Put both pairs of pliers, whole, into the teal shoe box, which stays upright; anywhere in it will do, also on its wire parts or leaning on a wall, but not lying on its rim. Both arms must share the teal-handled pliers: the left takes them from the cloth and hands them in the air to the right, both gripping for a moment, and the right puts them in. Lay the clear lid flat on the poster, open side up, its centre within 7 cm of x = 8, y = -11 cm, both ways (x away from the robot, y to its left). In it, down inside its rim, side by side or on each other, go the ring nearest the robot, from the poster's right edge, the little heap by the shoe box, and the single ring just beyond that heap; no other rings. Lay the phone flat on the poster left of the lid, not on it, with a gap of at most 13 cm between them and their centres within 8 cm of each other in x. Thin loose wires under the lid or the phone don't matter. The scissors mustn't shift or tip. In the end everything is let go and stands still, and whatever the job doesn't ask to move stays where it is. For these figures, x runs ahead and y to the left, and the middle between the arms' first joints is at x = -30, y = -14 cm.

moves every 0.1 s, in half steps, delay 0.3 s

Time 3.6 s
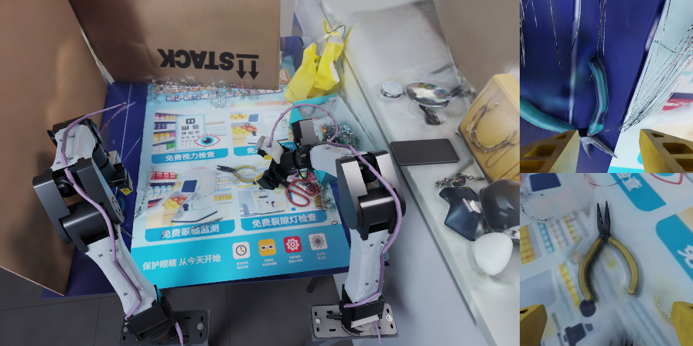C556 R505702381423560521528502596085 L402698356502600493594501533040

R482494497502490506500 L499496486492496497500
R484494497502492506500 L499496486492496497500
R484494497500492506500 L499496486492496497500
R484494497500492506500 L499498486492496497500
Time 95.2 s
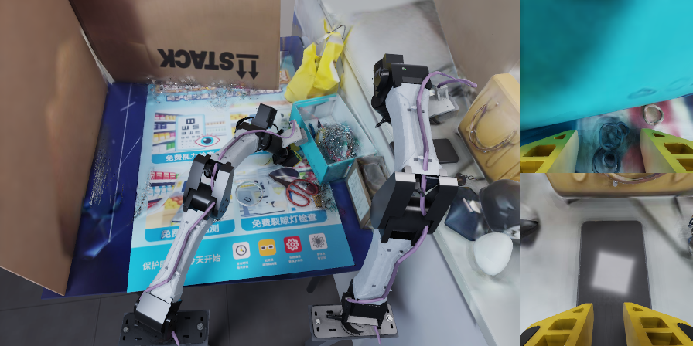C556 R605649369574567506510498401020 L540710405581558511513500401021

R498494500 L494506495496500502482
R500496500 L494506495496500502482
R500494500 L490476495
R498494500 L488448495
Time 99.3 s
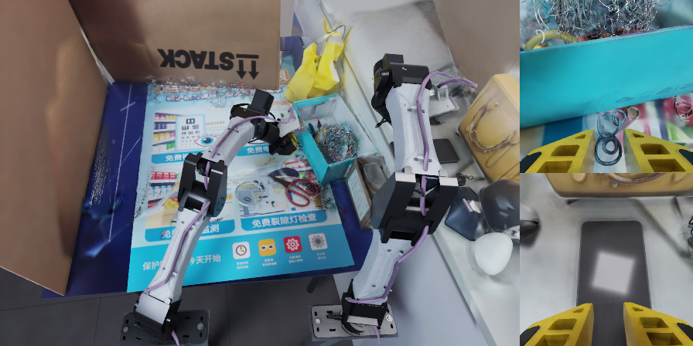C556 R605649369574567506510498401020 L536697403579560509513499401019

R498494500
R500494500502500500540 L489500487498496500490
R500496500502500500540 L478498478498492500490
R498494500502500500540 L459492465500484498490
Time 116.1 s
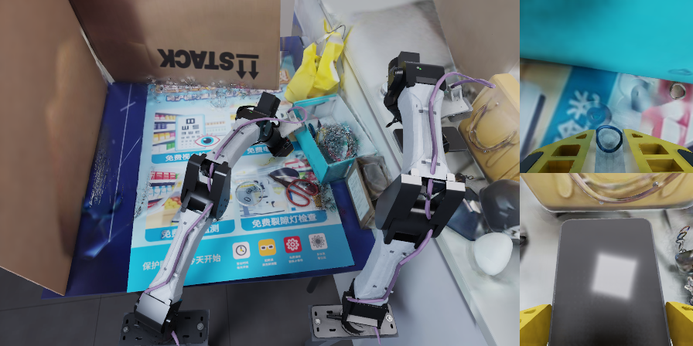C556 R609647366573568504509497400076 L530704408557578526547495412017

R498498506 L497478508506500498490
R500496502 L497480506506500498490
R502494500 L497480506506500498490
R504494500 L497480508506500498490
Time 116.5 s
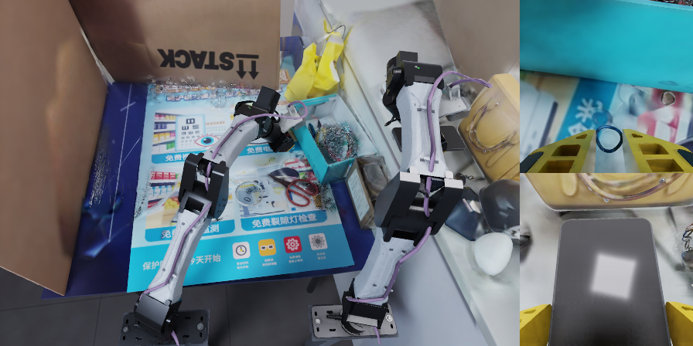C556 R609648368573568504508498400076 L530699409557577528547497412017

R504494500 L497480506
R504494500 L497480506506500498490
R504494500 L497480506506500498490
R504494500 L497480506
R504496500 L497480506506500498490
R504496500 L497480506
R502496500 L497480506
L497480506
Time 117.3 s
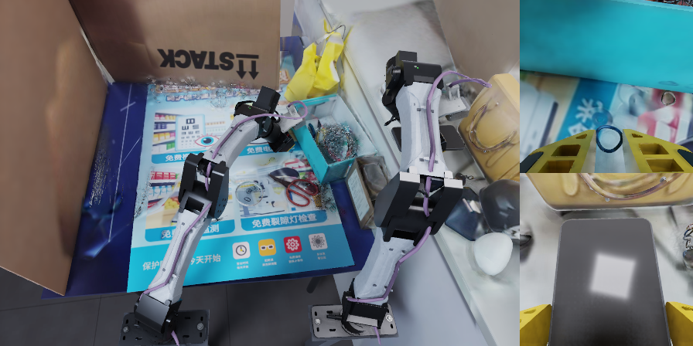C556 R609648368573568505508498400076 L530699409557577528547497412017

L497484506
L497486506
L496486504
R484500499500492496490 L487486491
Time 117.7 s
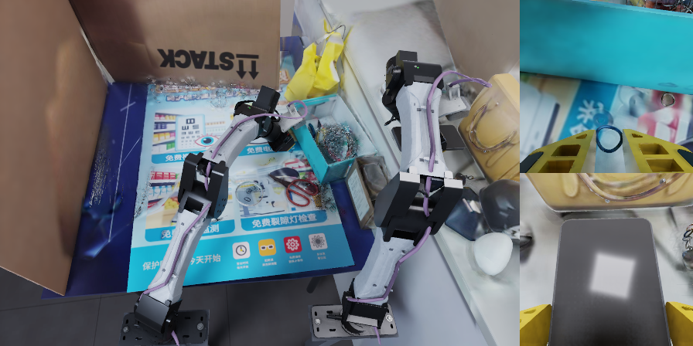C556 R609648368573568505508498400076 L530699409558576529547498412017

R468500499500484496490 L480486478
R440502499500472498490 L467480461504498498490
R423490494504462498490 L462468457510496495490
R417478493510456497490 L460464455512496495490
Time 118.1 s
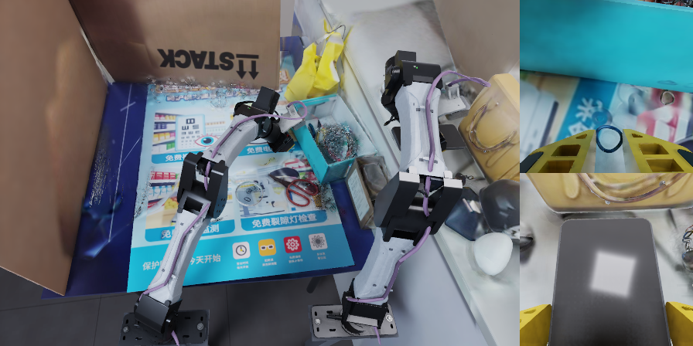C556 R607649368574567505510496401076 L528700406557578527547496412017

R415478495510454497490 L462466457514494495490
R418484499510456497490 L465472459512494495490
R416492505508456499490 L462482455510494497490
R416498505506454500490 L460486453508494497490
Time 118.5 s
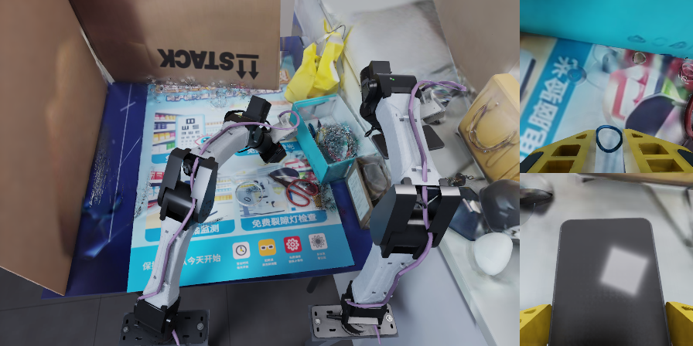C556 R594649366573566520530496405076 L521697395556578528548496413017

R414498505506454500490 L458486451506492498490
R414500503506454502490 L456486451506492498490
R414504503508454501490 L458486451506492498490
R418510503508456503490 L458498451506492498490
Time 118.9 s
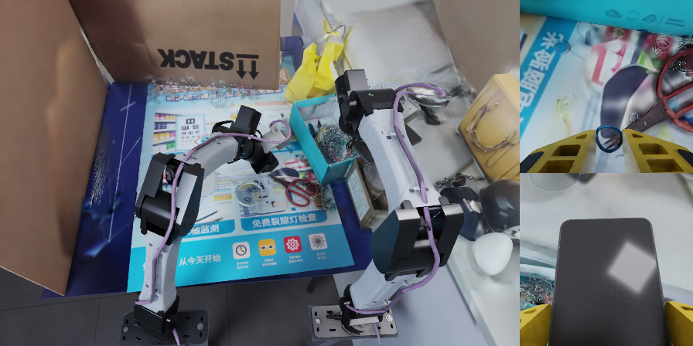C556 R580649366568564536550495414076 L515696384556577530550497413017

R420512505506456505490 L460510449504492498490
R428510508508460505490 L467530461504492498490
R439508509509466507490 L474538476504494498490
R447508508507470507490 L483538489
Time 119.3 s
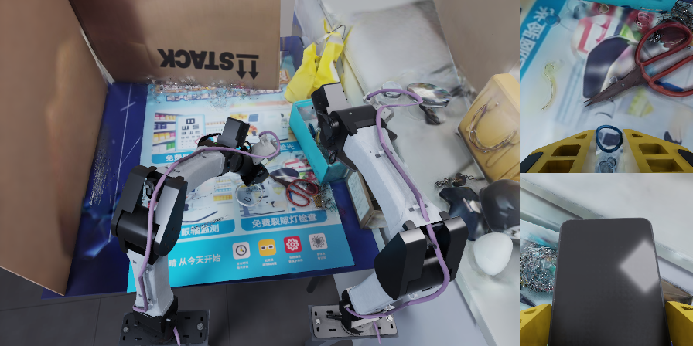C556 R568651365560562550568494427076 L508695374556576533552498415017

R463502509507480509490 L490524501
R466502507507482509490 L494518504
R470502504507482509490 L497516506
R470504502505482508490 L494522502
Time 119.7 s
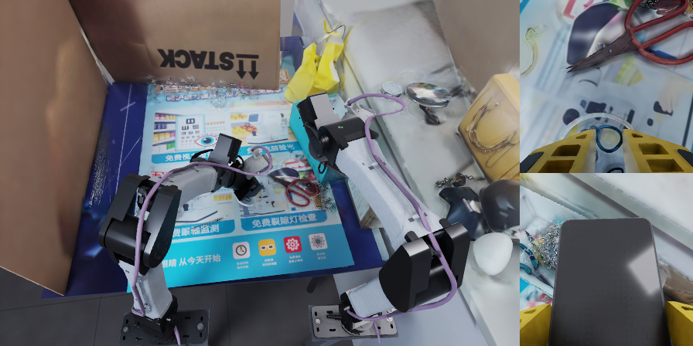C556 R561653366553562558576493436076 L504701368555577533554498416017

R470502502507482509490 L494524500
R472500504507484509490 L494524500
R472500502507484509490 L494526500
R472500502507484509490 L494528500
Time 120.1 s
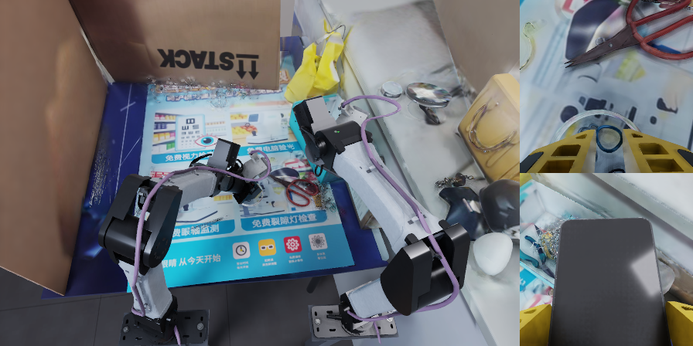C556 R558654366551562560579493440076 L504703368556575535554500416017

R472500502505486510490 L494528500
R478498504505488510490 L496526500
R482496503505490510490 L496524500
R486496503505492510490 L496524500
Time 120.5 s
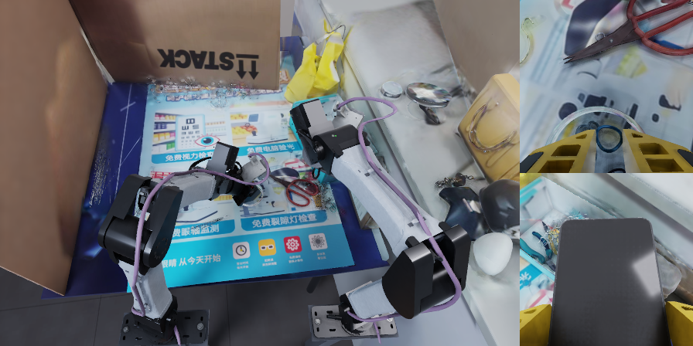C556 R556655366548561562582493443076 L503704368556574536554501416017

R486496503505492510490 L496524498494500502490
R486496503505492510490 L496524498494500502490
R486496503505492510490 L496524498494500502490
R486496503505492510490 L496524498494498502490
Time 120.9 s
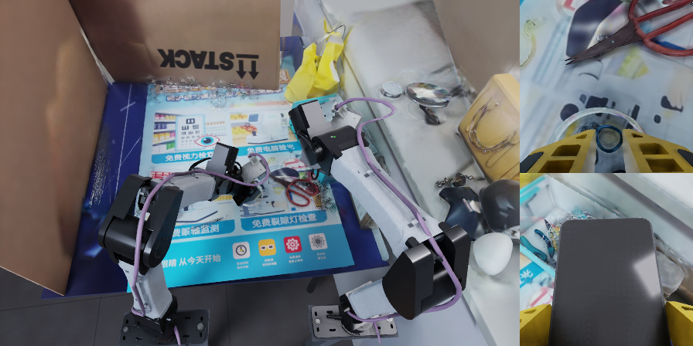C556 R555655366548561563582493443076 L503704368556574537554501416017

R486496503505492510490 L496524498494498502490
R488496503505492508490 L496524498494498502490
R492498503504494506490 L496524498494500502490
R494500502 L496524498494500502490
R496502502 L496524498494500502490
L496524498494500500490
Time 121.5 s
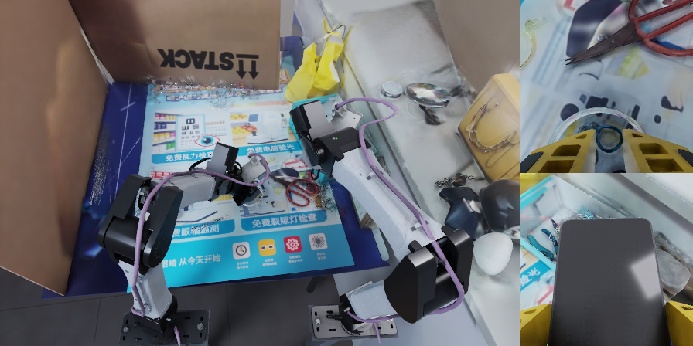C556 R554655366544562565584497446076 L503704368556574537554501416017

L496524498494498500490
L498518498
L500512498
L500512498
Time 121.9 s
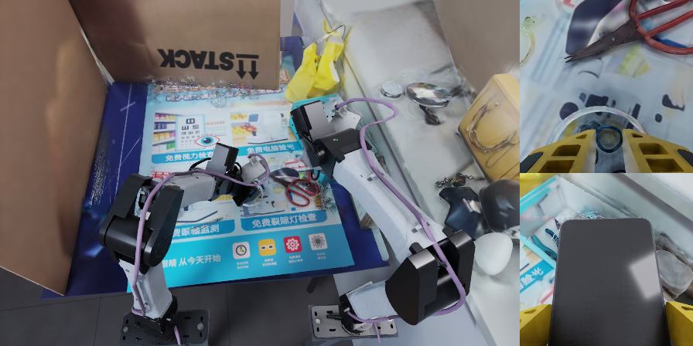C556 R554655366543562566584498446076 L503705368556575536554500416017

L500512498
L500512498
L500512496
L500512496
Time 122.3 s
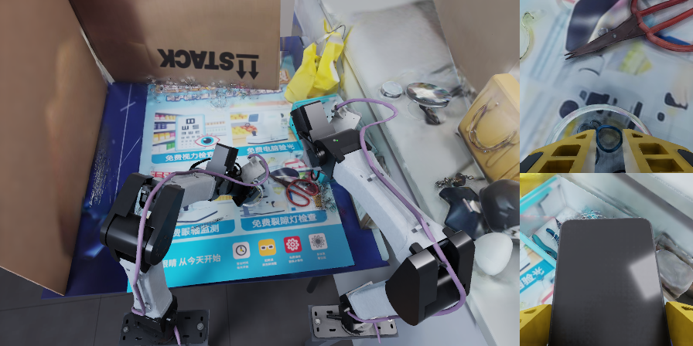C556 R554655366543562566585498447076 L503705368556575537554500416017

L500512496
L500512496
L500512496
L500512498
L500510498
L500506498
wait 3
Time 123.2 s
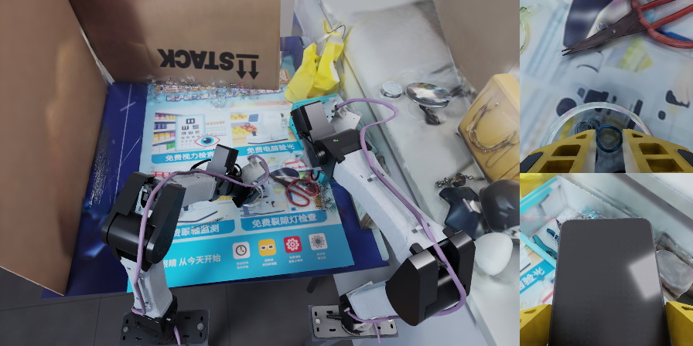C556 R554655366543562566585498447076 L503707368555575536555500416017

L500500500498500500514
L500500500498500500510
L500500500500500500508
hold
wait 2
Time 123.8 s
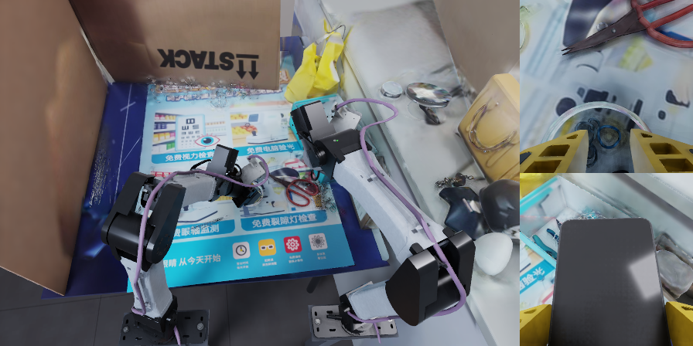C556 R554655366543562566585498447076 L503707368555575536555500416027

L498480498498496500500
L494460497498492500500
R488506499500496500490 L483434493498486502500
R474512500498494500490 L473404494502480502500
R472512500498494500490 L476402500504482502500
R458520503500490502490 L464412501504480502500
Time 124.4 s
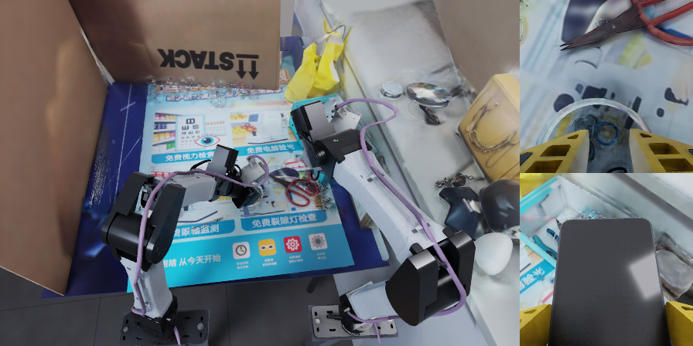C556 R553655366543562566585498447076 L502707367554577535557497418027

R444532505498486502490 L450428500500480502500
R428542506498482502490 L437446493498480504500
R422546508498482502490 L435450491500482504500
R421548511498482502490 L437456489500484502500
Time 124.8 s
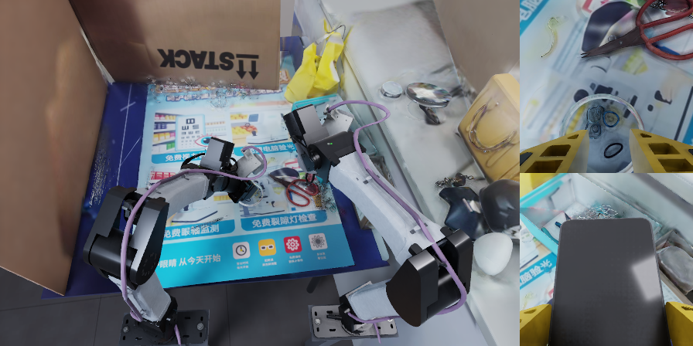C556 R547657365538562569588498453076 L497695366551576541564499423027

R423548510498482502490 L437464485500484502500
R421546511498482504490 L436472481498486502500
R423546510498482504490 L438474479498486504500
R421546511498482502490 L440474479498488504500
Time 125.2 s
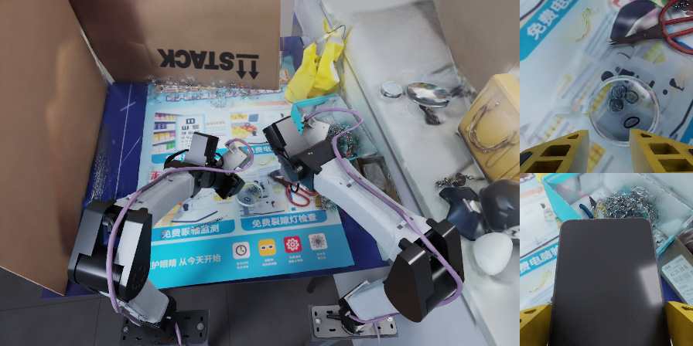C556 R535663365530563572593497464076 L487689367546576546571499430027

R420548509498482502490 L440472479500488502500
R418548509498480502490 L438474479500490504500
R420548509498480502490 L438474477500490502500
R420548509498480500490 L442474477498492502500
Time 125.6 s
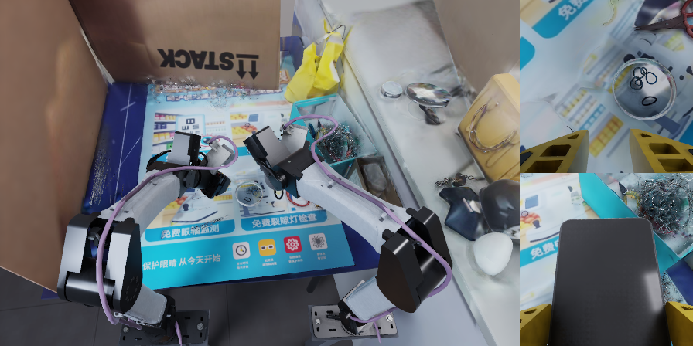C556 R523669365521564574597498474076 L476687365541577549578499437027

R418548509498480500490 L444474477498492502500
R416548509498478500490 L448472476498494502500
R416544509498478502490 L450468478500494500500
R414540509498478502490 L450464480502494500500
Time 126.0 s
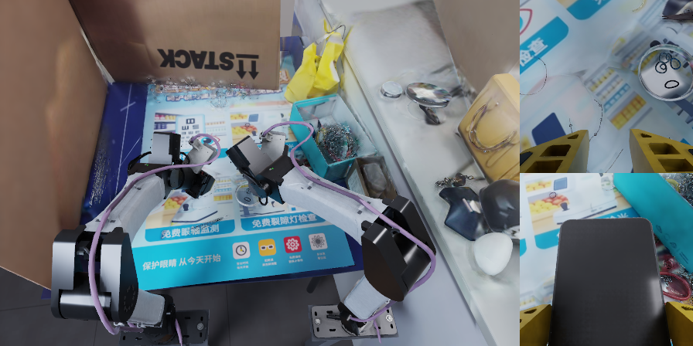C556 R511676365513565575599498485076 L465685364535578552583499445027

R413538511498478502490 L450460482504494500500
R409534512500478504490 L451458484504496500500
R407530514500478506490 L451456486504496500500
R407528516500478506490 L451452488506496500500
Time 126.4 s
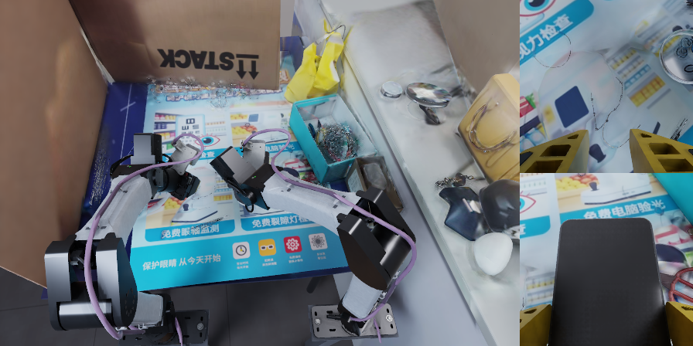C556 R499684364505567574600496497076 L455684361530580552587498451027

R407530516500478506490 L451450488506496502500
R411538515500476506490 L453450488506496502500
R413544513500476506490 L453450488506496502500
R419552513500482504490 L453452486506494500500
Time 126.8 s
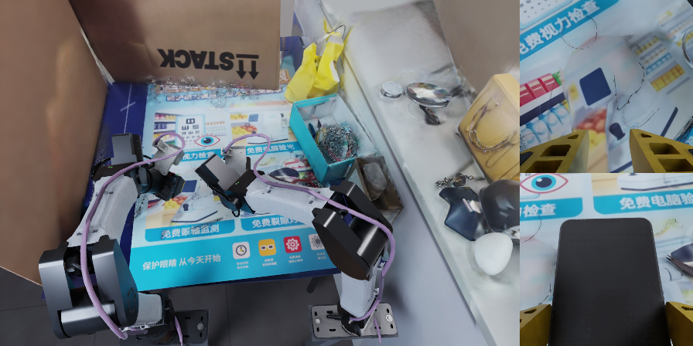C556 R487690364497568573600496508076 L445682359526580553591498458027

R421554515502488506490 L451454486506494500500
R429554514502494506490 L457454487506496500500
R441550513503496508490 L465456491506498502500
R453542514503500508490 L473460492504500502500
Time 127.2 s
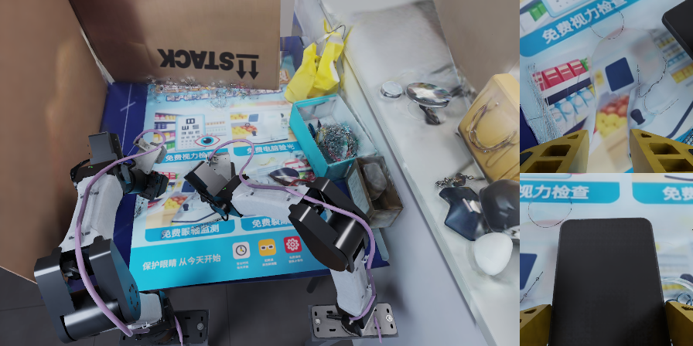C556 R477699364490569572598496517076 L434679358522581555594498465027

R465524515505500508490 L487468493
R469518515505502508490 L490470495
R471516514505502508490 L492474495502504498500
R471518514502502506490 L492476497504502498500
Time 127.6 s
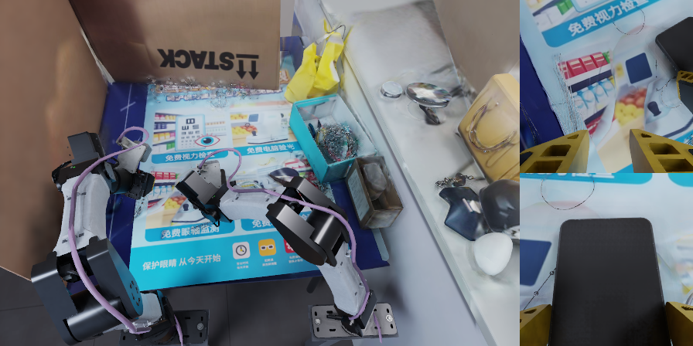C556 R471707364489569571598495520076 L428676357518580557595500470027

R475522514502502506490 L492478499
R477520512502504506490 L496478498
R479518512502504506490 L494478498502502498500
R479518512502504506490 L494476498
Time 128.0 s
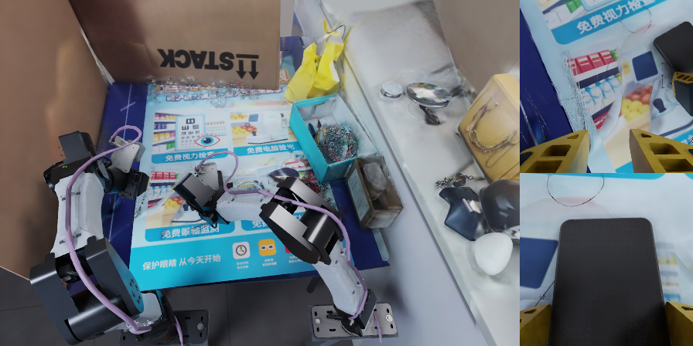C556 R469710365488569572598496521076 L425675356518580557596500471027

R479520510502504504490 L496478500
R485518509 L500480500
R489518507 L504480500
R492518505 L506480500504504500500
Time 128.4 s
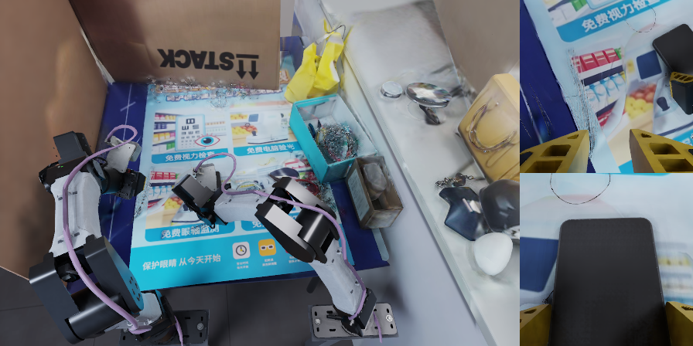C556 R467711366487568572598497521076 L423674356517580557596499473027

R492516505 L506480502504504500500
R492518505 L506480502504504500500
R492518505 L506480502504504500500
R492518505 L506480502504504500500
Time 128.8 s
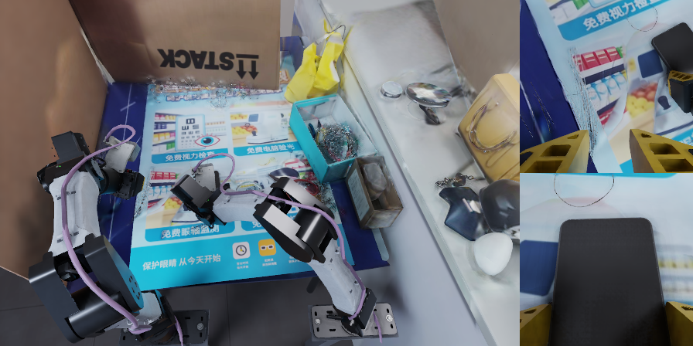C556 R467711366487567573598497520076 L423674355517581557596499473027

R492516505 L506480502504504500500
R492518505 L506480502504504500500
R496516502 L504484502
R498516502 L504490500
R498516502 L504494498
R498516500 L504494498
R498516502 L502494500
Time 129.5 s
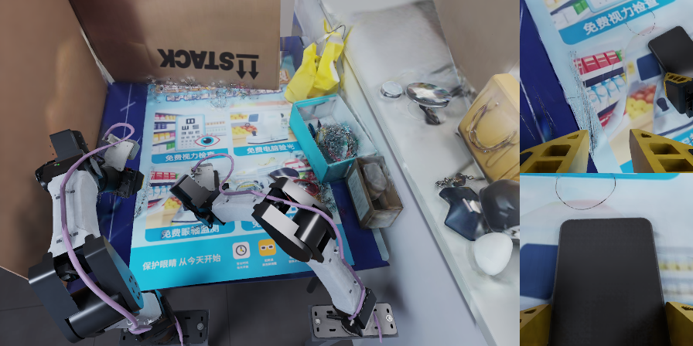C556 R466711366487567573598498520076 L423673356518580557596499472027

R498516502 L502494500
R498516502 L502494500
R498516500 L502494500
R498516500 L502494500
R500516500 L502494500
R500516500 L502494500
R500516500 L502494498
